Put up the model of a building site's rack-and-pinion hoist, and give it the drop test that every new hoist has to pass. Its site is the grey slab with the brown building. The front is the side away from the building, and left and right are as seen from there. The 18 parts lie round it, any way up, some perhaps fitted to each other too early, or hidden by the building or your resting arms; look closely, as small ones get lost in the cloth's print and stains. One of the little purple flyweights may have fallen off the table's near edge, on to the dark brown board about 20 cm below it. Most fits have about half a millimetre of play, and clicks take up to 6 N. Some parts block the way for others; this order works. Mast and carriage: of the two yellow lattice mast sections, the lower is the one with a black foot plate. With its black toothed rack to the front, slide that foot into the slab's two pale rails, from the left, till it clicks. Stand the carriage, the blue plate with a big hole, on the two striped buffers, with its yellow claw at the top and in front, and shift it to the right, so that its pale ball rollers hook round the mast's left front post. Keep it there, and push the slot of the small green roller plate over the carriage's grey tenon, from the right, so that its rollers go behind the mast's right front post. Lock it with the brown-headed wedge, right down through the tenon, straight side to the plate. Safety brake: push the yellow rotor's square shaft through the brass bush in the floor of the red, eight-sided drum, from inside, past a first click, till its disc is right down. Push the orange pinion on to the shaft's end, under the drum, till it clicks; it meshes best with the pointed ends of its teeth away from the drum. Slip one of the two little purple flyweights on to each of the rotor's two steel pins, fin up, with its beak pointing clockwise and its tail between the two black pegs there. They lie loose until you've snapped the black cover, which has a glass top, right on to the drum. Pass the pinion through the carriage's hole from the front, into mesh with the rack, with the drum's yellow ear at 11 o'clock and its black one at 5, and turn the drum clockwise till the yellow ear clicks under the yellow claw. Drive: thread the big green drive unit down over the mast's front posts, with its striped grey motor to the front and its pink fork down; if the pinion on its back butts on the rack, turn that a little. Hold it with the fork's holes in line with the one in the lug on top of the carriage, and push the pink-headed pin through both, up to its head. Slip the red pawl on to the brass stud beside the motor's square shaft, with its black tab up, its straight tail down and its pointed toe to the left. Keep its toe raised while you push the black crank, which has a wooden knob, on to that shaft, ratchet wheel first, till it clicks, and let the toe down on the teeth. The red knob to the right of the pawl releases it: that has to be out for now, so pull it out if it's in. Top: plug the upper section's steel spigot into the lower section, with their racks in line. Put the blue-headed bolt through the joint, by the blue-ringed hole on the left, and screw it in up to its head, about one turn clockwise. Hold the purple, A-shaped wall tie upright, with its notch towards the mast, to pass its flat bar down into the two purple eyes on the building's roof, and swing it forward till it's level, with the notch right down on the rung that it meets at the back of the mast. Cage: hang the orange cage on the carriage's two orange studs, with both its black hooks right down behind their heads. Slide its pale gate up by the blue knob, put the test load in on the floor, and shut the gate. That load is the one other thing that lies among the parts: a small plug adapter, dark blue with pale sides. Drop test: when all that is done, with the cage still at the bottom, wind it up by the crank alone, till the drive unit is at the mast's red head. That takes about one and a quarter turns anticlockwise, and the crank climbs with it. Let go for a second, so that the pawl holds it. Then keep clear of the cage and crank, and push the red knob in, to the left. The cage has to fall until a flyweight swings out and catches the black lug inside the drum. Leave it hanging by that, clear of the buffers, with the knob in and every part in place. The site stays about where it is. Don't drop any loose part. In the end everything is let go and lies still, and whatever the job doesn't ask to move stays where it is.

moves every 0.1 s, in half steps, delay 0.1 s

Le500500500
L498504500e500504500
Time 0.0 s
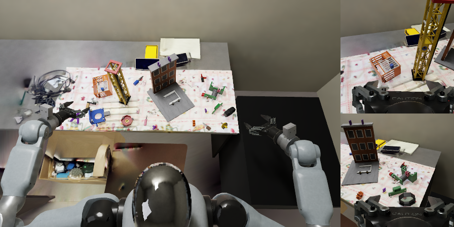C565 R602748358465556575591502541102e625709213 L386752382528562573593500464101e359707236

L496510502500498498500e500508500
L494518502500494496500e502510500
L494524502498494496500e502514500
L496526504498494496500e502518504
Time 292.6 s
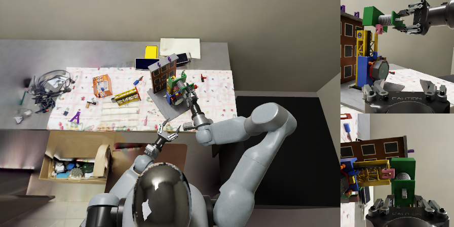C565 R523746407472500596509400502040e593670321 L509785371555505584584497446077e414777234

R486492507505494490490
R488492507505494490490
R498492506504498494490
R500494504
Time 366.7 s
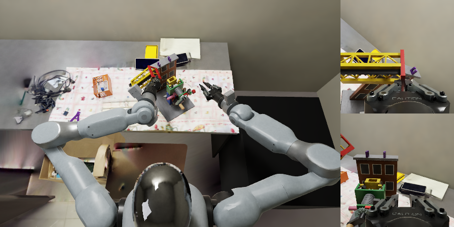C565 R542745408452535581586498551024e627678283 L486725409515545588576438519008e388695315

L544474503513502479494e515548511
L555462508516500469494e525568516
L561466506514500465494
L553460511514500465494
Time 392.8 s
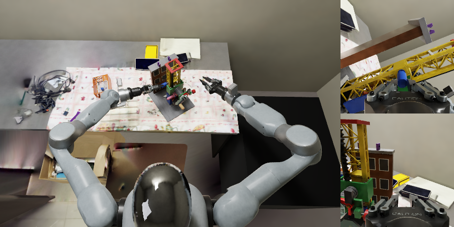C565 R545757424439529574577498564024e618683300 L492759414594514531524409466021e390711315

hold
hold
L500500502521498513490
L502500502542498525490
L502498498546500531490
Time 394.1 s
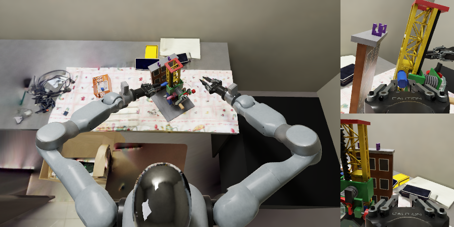C565 R545757424439529574577498564024e618683300 L492759415582528550555485418021e384699311

L502498496546500529490e491494493
L502498498546500529490
L502498498546502531490
L502498498548502531490
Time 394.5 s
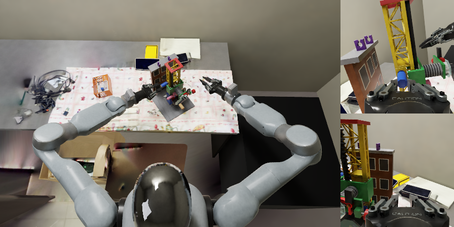C565 R545757424439529574577498564024e618683300 L492759415575527560554527420021e383697311

L502498498548500529490
L504500498546500529490
L504500498546500529490
L502498498546500529490
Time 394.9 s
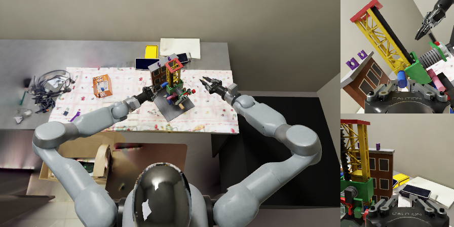C565 R545757424439529574577498564024e618683300 L493759415570520568543565437021e384695312

L502498498546500531490
L502498500548500531490
L502498500548500529490e511512509
L502500500546500529490
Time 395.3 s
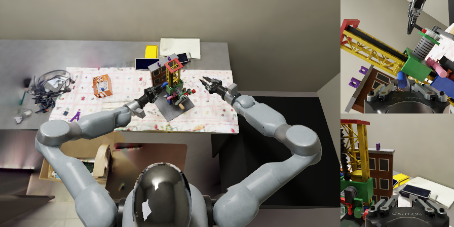C565 R545757424439529574577498564025e618683300 L493759415566510574524591465021e387695314

L500500502546500531490
L500500502548500531490
L500500500548500529490
L500500500548500529490
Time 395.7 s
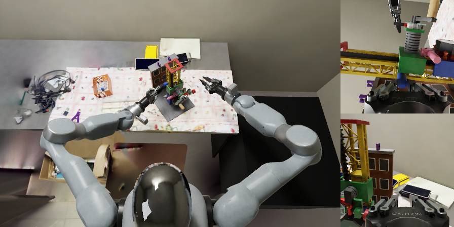C565 R545757424439529574577498564025e618683300 L493760415565499576502600500021e391697317

L500498502548500531490
L500498502548500531490
L500500502548500531490
L500500502548502531490
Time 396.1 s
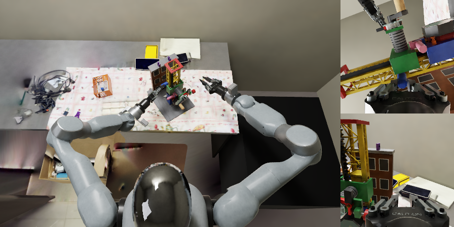C565 R545757424439529574577498564025e618683300 L493760415567487573480592535021e396699321

L500500502548502531490
L498498502548500531490
L500498500548500531490
L500498502548500531490e477558479
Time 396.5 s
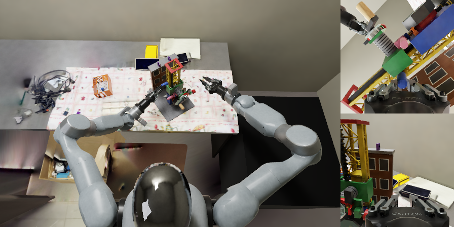C565 R545757424439529574577498564025e618683300 L493760416571478567461567563021e399703323

L500500502548500531490e440604446
L496496502550500529490e441626430
L496496504554500532490e464620434
L496496504556500534490e484608443
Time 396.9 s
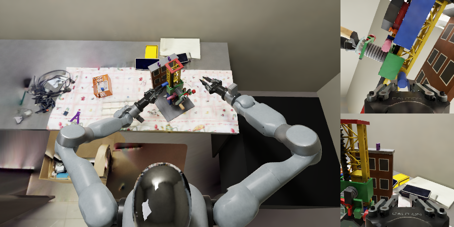C565 R545757424439529574577498564025e618683300 L493760416577474558451533580021e393718315

L496496502556498532490e499596452
L496494504552498531490
L498496504548500529490
L498496502548500529490e534588462
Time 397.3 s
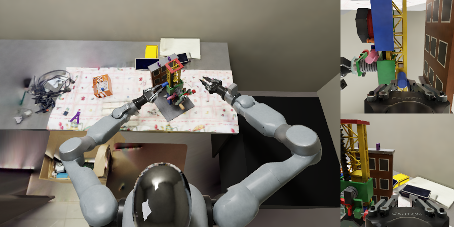C565 R545757424439529574577498564025e618683300 L493760416584473547448487584021e393737306

L498496502548500527490
L498496502527500514490
L498494502506498502490
hold
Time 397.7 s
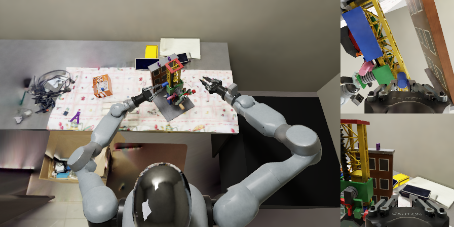C565 R545757424439529574577498564025e618683300 L493759416588476541453459578021e400751300

hold
hold
hold
L500498500500500500514
L500500500500500500512
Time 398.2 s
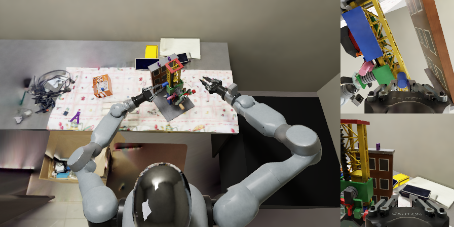C565 R545757424439529574577498564025e618683300 L493759416588476541452458578021e399751300

L500500500500500500509
Le508512493
Le508512493
hold
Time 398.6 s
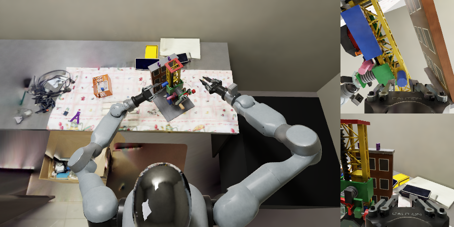C565 R545757424439529574577498564025e618683300 L493759416588476541452458577031e400752300

L502504500
L502506500
L500504500
L500504500
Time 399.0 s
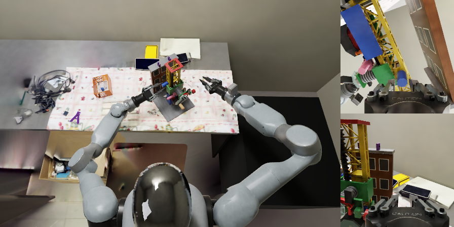C565 R545757424439529574577498564025e618683300 L493759416588475541452458577031e399752299

L500504500
L500504500
L500504500
L498504500
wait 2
L500502502474494504500
L498504502451490509500
L503488488447494510500
L509486487447496510500
L509486489447500510500
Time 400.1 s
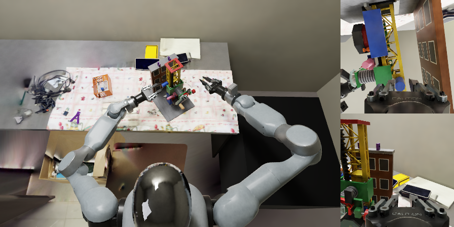C565 R545757424439529574577498564025e618683300 L492762417585499552448485584031e391747295

L507488491445502510500
L504490496445506510500
L502492498447508512500
L496496502447508512500
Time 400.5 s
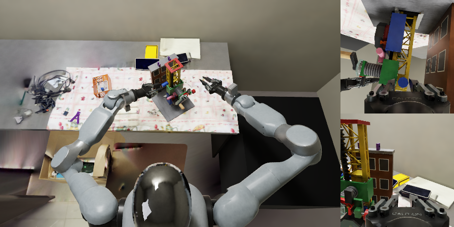C565 R545757424439529574577498564025e618683300 L493761415586527544450517585031e388738300

L496498500445512510500
L494500506468506504500e517450545
L495502510492498501500e501474514
L494514500
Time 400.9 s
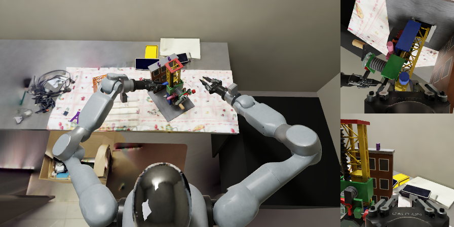C565 R545757424439529574577498564025e618683300 L493760415586541529454539580031e392729310

hold
hold
L498500500500500500469
L498500500500500500469
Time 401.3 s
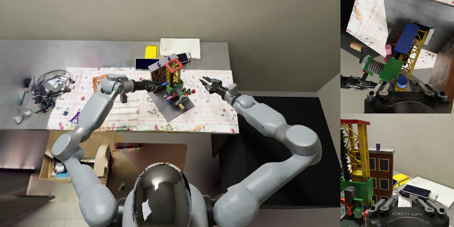C565 R545757424439529574577498564025e618683300 L493761415586542529454539580025e392728310

L500498502500500500481
L500498500500500500481
L498498500500500500481
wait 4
L500500502519500513490
L500500502540500525490
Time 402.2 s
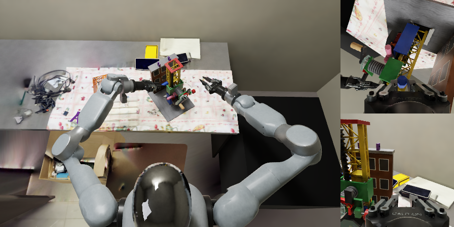C565 R545757424439529574577498564025e618683300 L492761415585543531453536580021e391728310

L502498498546502531490
L504498498546502529490e469472484
L504500498546502529490e471472484
L502500496546502531490
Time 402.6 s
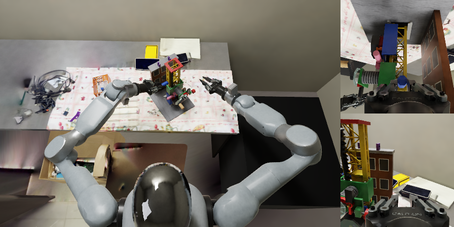C565 R545757424439529574577498564025e618683300 L492761416576547545450498586021e386725306

L504498498546500529490
L504500498546500529490
L504500498546502529490
L504500498546502529490
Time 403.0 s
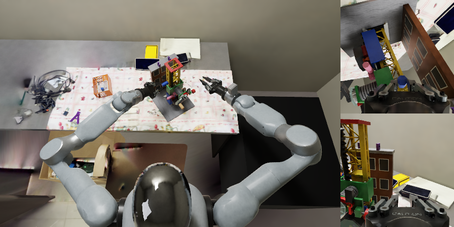C565 R545757424439529574577498564025e618683300 L492760417565545561455458579021e382723304

L504500498544500529490
L502500498544500527490
L502500498546500529490e497474508
L502500498546500529490e501464516
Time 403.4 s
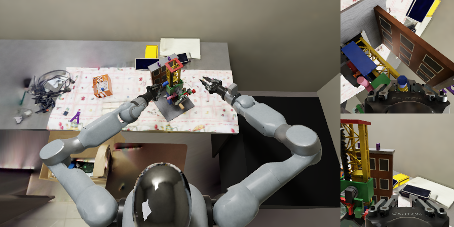C565 R545757424439529574577498564025e618683300 L492760417557535575468426559021e382723303

L502500498544502529490
L502502498544502529490
L500500500546500529490
L500502500546500533490e544416563
